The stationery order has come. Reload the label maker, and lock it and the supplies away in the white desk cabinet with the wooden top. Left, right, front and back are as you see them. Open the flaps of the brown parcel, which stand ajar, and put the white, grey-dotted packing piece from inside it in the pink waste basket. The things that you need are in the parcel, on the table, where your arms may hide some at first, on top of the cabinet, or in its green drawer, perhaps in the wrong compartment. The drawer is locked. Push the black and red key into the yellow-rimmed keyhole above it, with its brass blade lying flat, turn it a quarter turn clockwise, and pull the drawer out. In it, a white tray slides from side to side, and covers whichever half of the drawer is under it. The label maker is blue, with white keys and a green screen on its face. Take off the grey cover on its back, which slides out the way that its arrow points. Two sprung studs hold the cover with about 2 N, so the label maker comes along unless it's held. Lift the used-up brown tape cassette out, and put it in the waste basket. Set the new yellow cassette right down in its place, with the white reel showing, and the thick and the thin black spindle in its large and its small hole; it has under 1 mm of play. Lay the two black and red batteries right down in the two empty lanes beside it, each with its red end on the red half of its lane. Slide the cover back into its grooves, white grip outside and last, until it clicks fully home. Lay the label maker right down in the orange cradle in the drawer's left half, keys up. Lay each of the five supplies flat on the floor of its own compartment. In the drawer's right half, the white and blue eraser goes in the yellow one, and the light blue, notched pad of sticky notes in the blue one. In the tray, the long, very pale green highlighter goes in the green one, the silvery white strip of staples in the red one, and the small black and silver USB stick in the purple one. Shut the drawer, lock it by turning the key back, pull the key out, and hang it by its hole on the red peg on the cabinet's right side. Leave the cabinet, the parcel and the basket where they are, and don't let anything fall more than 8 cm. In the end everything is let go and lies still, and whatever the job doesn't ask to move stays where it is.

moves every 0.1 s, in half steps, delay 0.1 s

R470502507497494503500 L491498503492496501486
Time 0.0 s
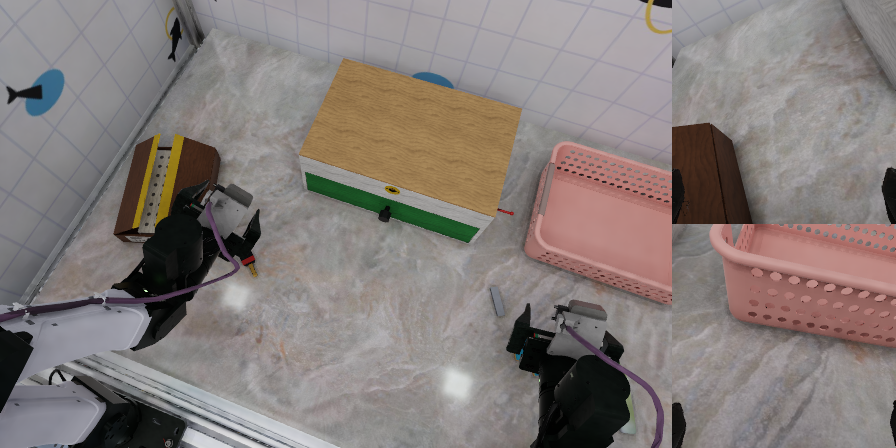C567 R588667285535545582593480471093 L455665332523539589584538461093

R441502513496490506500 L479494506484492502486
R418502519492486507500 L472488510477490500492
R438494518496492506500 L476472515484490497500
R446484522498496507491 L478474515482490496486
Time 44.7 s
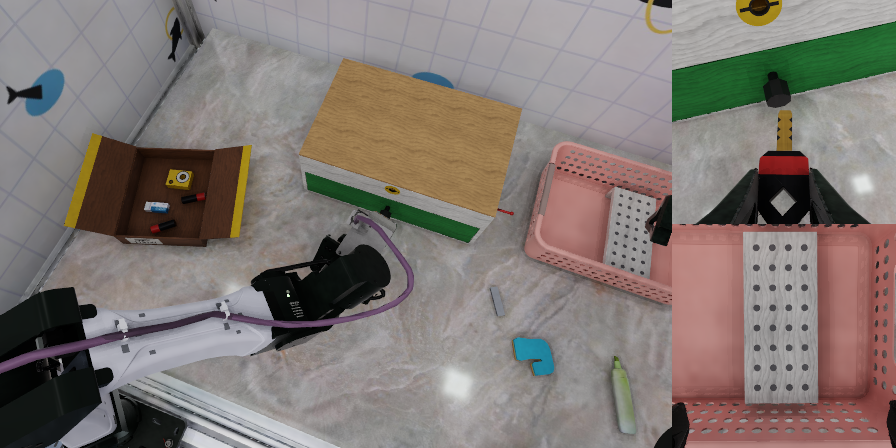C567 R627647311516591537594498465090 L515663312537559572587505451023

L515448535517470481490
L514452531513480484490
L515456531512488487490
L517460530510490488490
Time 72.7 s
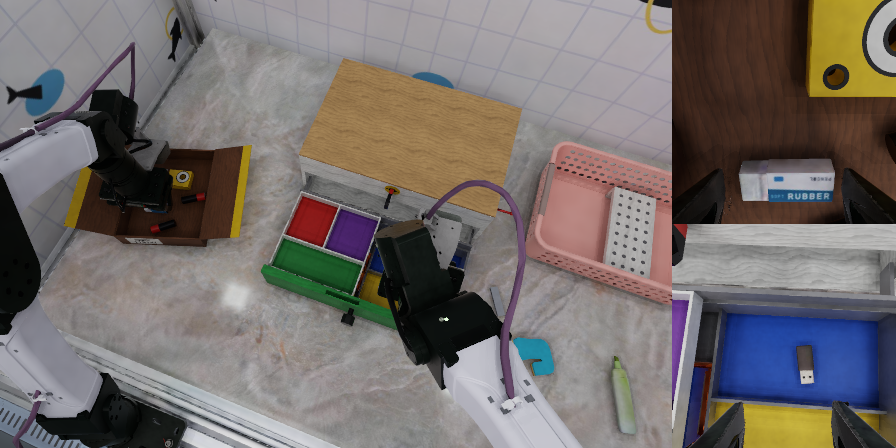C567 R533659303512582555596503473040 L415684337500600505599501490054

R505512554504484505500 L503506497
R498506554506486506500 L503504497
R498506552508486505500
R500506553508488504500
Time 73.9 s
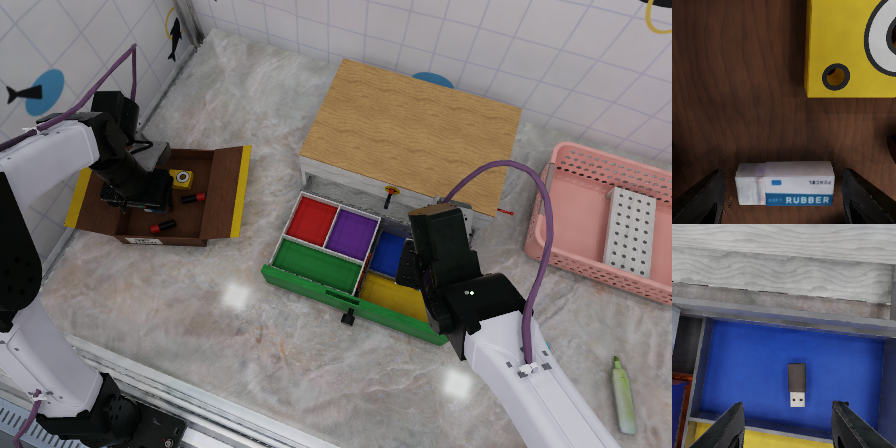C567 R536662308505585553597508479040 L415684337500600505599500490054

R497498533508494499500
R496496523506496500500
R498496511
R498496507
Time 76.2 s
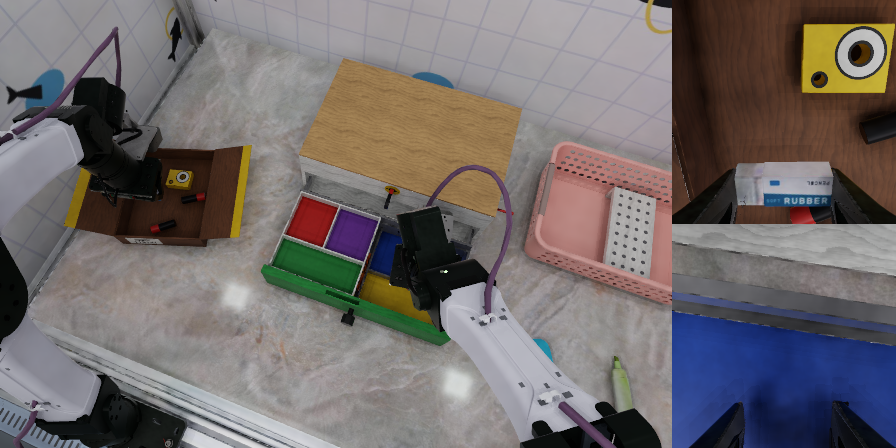C567 R537682310507590542598501481040 L415675339500599515599502490042

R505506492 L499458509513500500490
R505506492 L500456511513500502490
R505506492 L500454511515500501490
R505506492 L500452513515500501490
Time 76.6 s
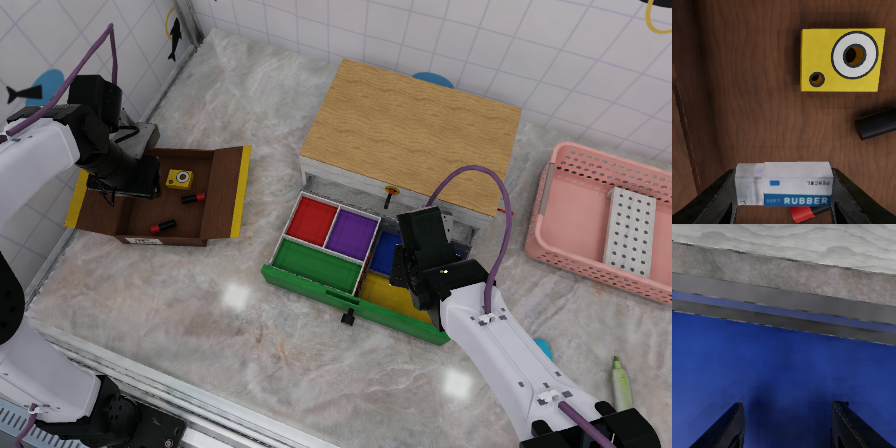C567 R537682310507590542598501481040 L415673339500599517599502490042

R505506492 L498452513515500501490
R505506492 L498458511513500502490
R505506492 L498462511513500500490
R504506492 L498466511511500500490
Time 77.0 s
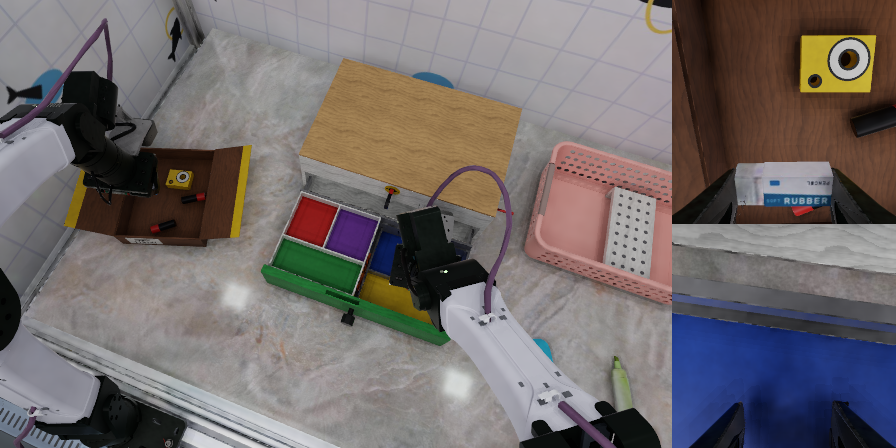C567 R537682310508590542598501480040 L415670339500598520599502490042

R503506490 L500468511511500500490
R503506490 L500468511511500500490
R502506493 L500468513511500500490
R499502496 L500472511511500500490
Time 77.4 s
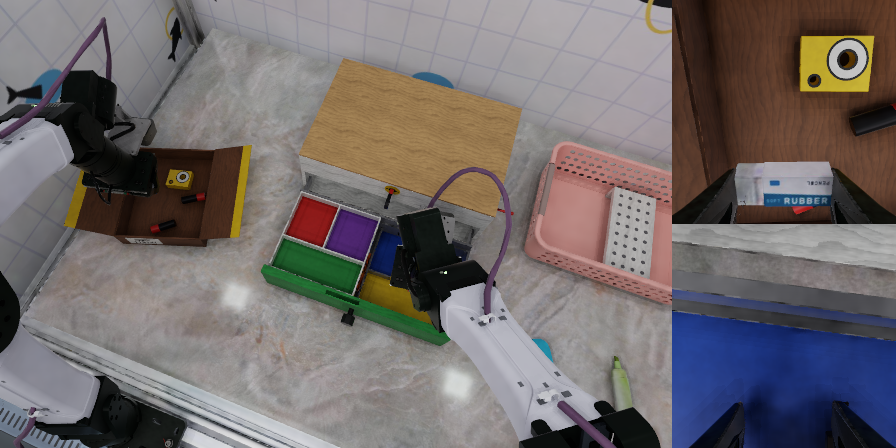C567 R537683310509590542598500479040 L415669339500598521599502490042

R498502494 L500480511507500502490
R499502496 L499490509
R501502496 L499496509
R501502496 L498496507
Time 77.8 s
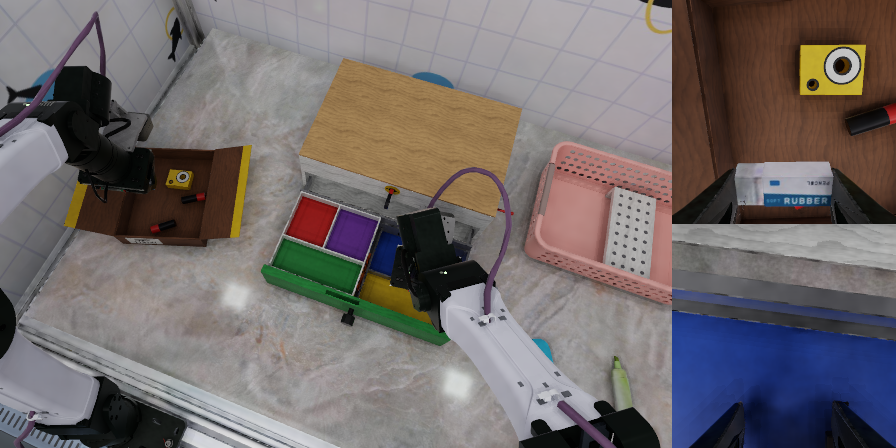C567 R537683310509590542598500479040 L415667340500597523599502490042

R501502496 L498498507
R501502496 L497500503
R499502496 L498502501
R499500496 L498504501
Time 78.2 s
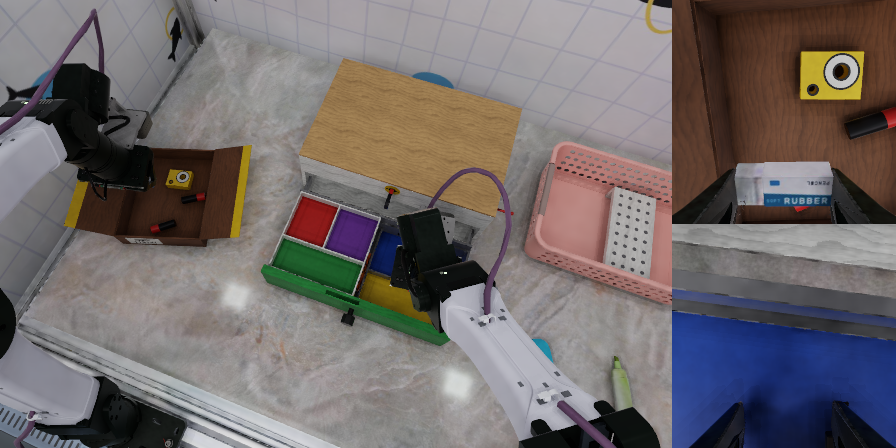C567 R537683310509590542598500479040 L415666341500597525599503490042

R501502496
hold
hold
R499500496
R499500496
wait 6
R499478503503498503500
R500458506508498504500
R516440490515498505494
R533420475519498506494
R530426483519498506500
R515436512521498505500
R498450530518496504500
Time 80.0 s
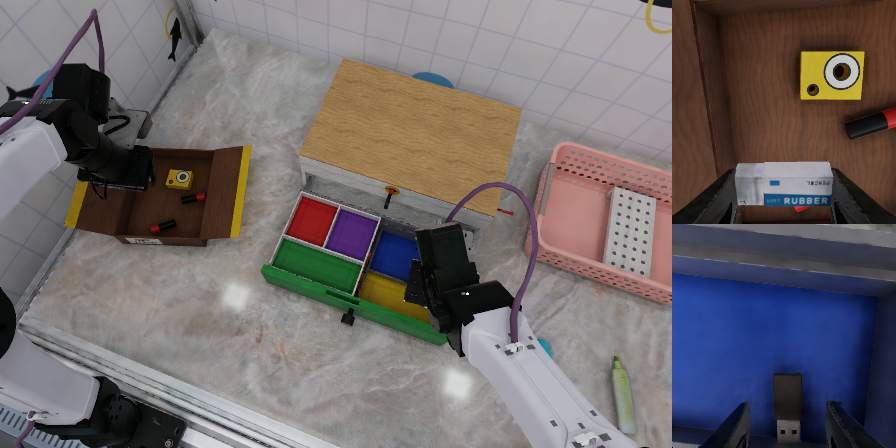C567 R543677303509590543597501477035 L415666341500597524599503490042

R491462529516494503500
R491462529516494503500
R491462529516496503500
R493464528516496503500
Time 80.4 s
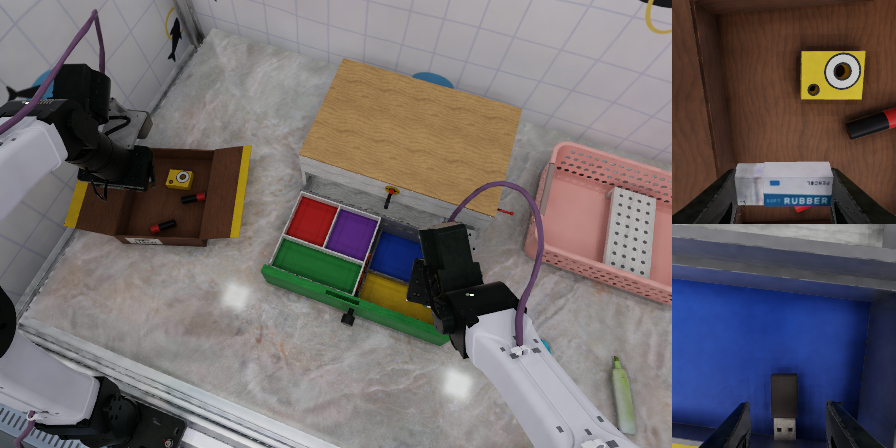C567 R543677303509590543598501478035 L415666341500597524599503490042

R493464528516498503500
R494470524514498503500
R496480518510500503500
R498490511
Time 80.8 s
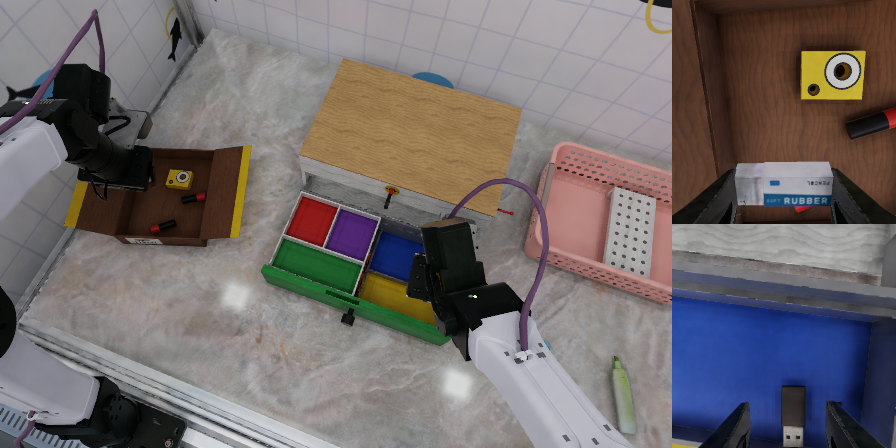C567 R542674306507587549598504480035 L415666341500597524599503490042

R500496506
R499496504
R501496504
R501498504
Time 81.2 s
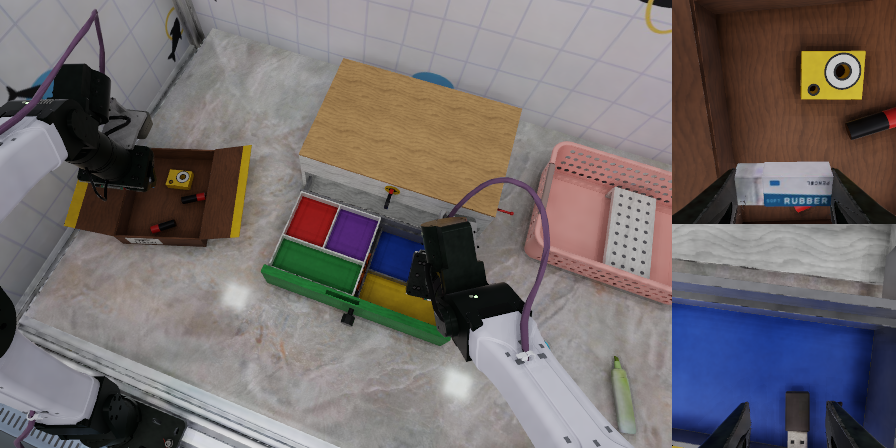C567 R541673306506587549598504480035 L415666341500597524599503490042

hold
hold
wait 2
R501518497493500498494
R501532496491500499494
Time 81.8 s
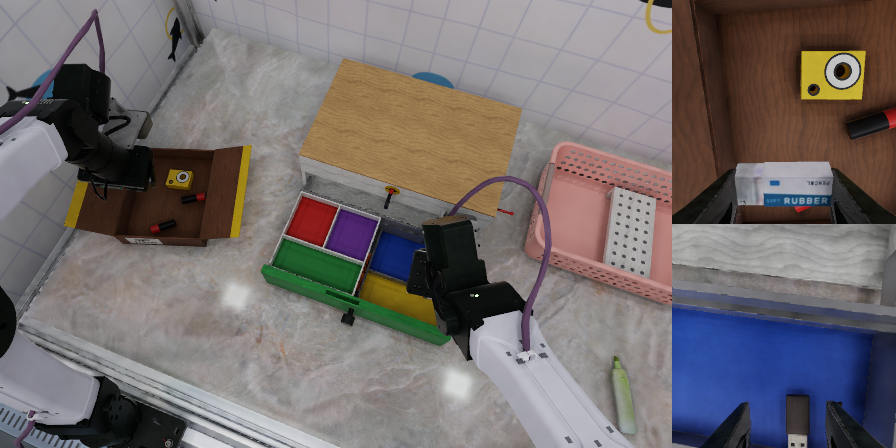C567 R542672307506586550598505480032 L415666341500597524599503490042

R502544493489500498500
R503558486483500495500
R503558486483500495500
R505560485483500495500
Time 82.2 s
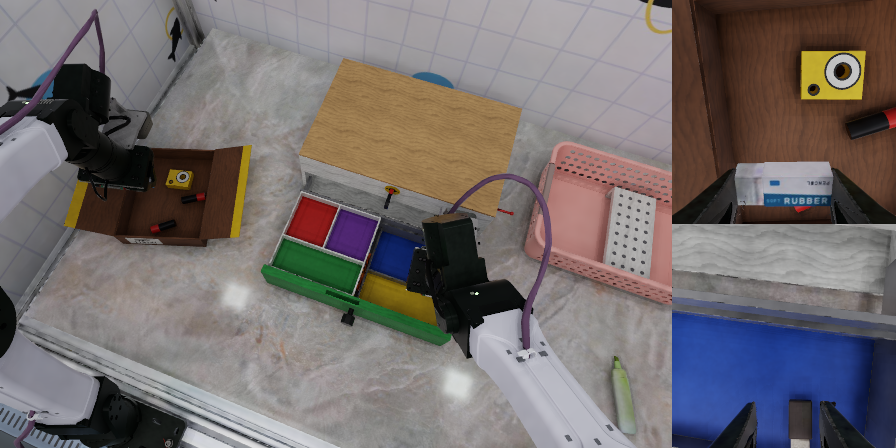C567 R541673307506587549598504480029 L415666341500597524599503490042

R505556485483500495500
R505558483483500495500
R505560483482500496500
R506562481482500496500
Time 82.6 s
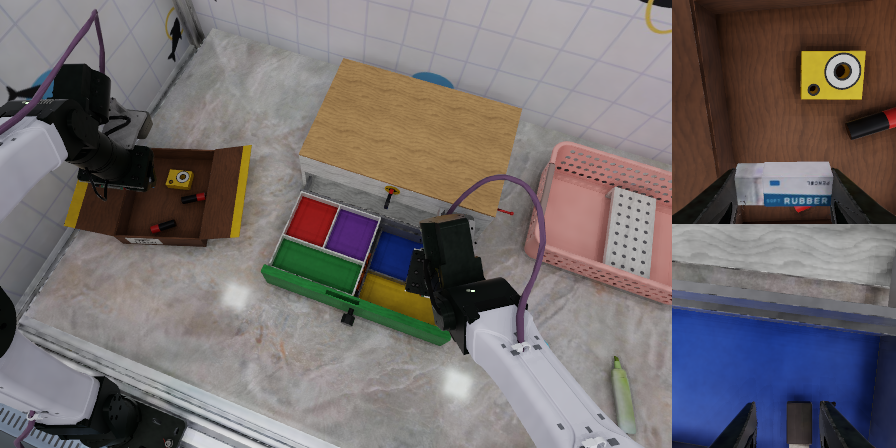C567 R542675307507587548598504480029 L415666341500597524599503490042

R504558482483500495500
R504552482484500497500
R504546482486500497500
R504544482486500497500
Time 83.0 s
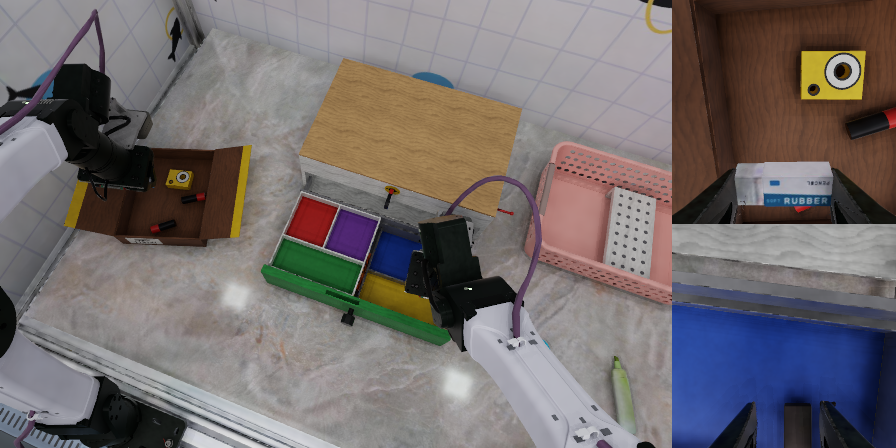C567 R542677307507588547598503479029 L415666341500597524599503490042

R504544482486500497500
R504544482486500497500
R503540484488500496500
R503526486490500497500
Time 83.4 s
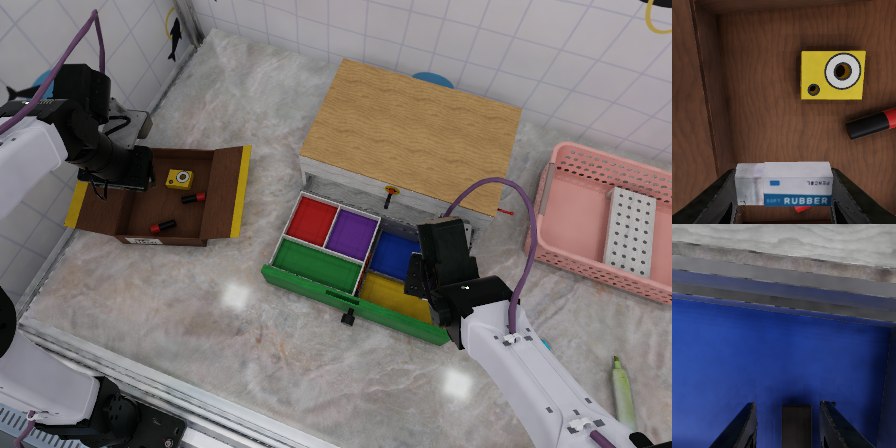C567 R542681306508589544598502479029 L415666341500597524599503490042

R502512489
R501504491
R502504493
R501502496
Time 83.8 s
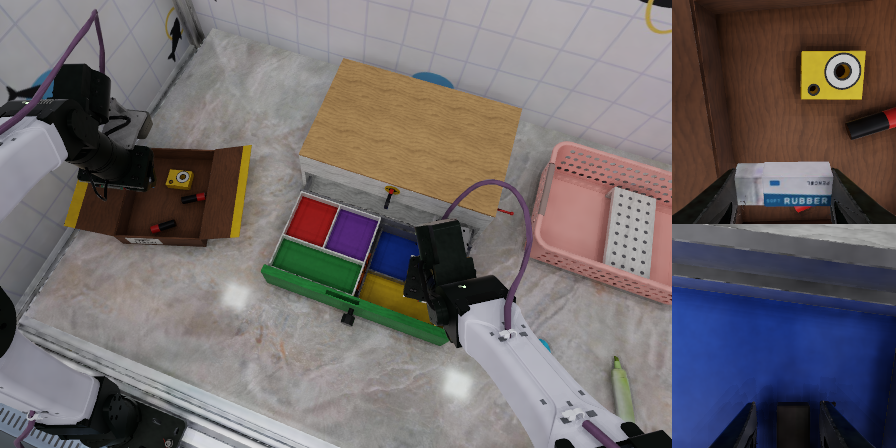C567 R542683305508591542598501479029 L415666341500597524599503490042

hold
hold
hold
hold
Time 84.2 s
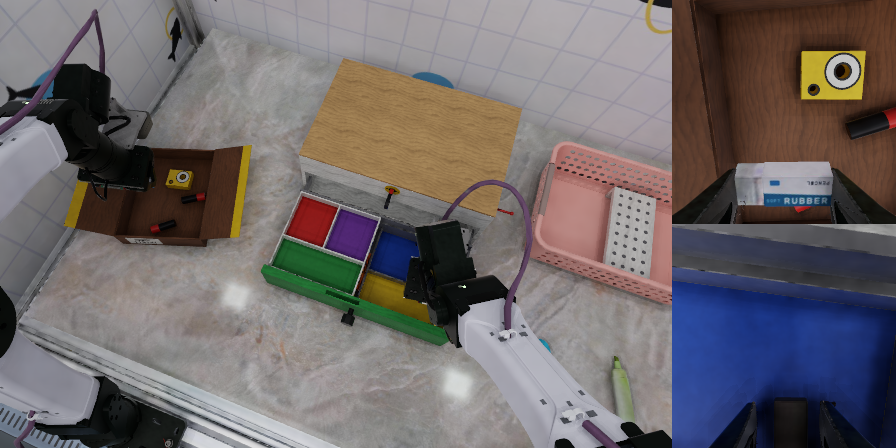C567 R542683305508591541598500479029 L415666341500597524599503490042

hold
R500500500502500499478
R500500500502500499478
R502500499502500499490
R503500501502502499494
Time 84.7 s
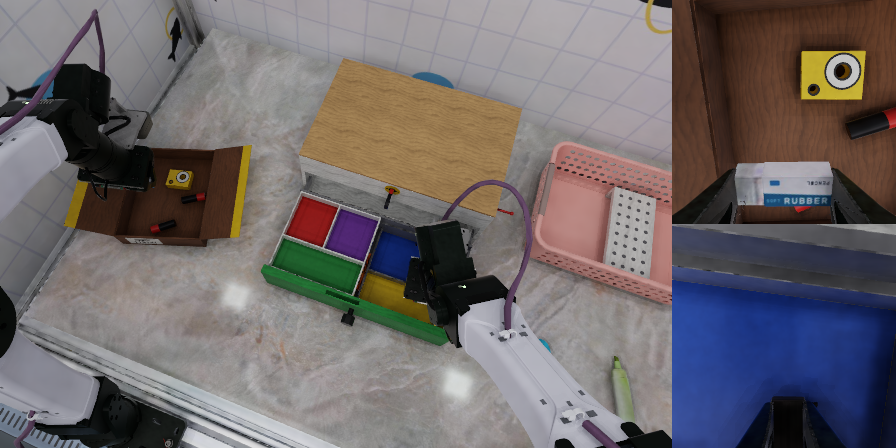C567 R542683305508591541598500479014 L415666341500597524599503490042

R503500501502502499494
R500500500500500500494
R500466506509500501490
R500432511518500504490
R497400516525502506490
R496370518534500507490
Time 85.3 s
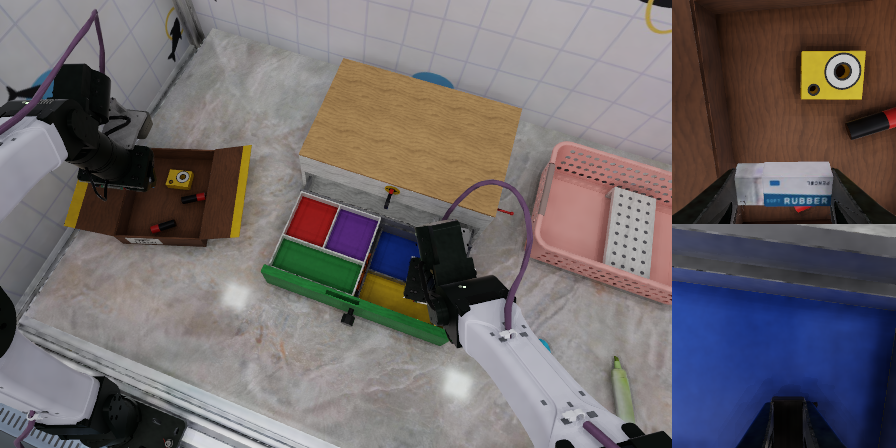C567 R542682305508590542598501479014 L415666341500597524599503490042

R487360524535502509490
R483368523532502507490
R458410530517506506490
R431434538509508507490
